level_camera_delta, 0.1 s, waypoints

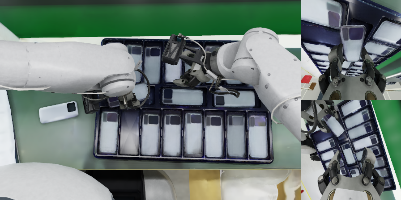R 66 735 227, -57 81 12, 36 12 92, 67. L -90 813 179, 1 100 -1, -24 1 97, 52. Camera 900, -3 98 19, 100 3 0

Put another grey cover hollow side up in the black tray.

R504496498508483507501 L506500504499520500490
